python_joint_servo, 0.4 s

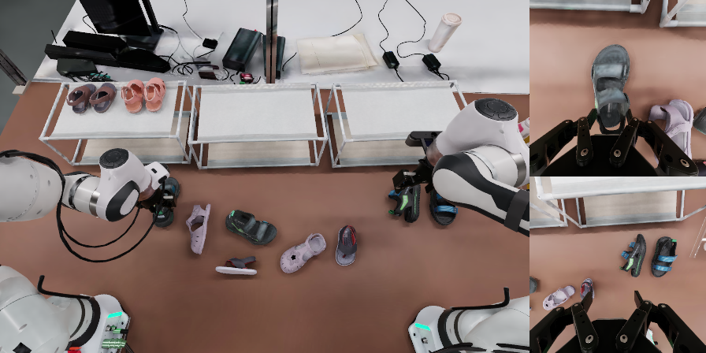R joints 24 -26 -8 -149 -3 122 18, 366 -413 241, 0 0 -100, 3 -100 0, 85. L joints -37 1 14 -159 -5 161 -21, 356 387 52, 0 -2 -100, 6 -100 2, 62. Camera 6 6 1012, 46 2 -89, 3 -100 0
right.servo_j([0.421, -0.449, -0.134, -2.603, -0.057, 2.137, 0.317])
right.gripper.move(0.085)
left.servo_j([-0.649, 0.025, 0.241, -2.783, -0.095, 2.802, -0.360])
left.gripper.move(0.062)

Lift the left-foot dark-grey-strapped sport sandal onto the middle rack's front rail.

left.servo_j([-0.656, -0.008, 0.247, -2.762, -0.034, 2.739, -0.410])
left.gripper.move(0.023)
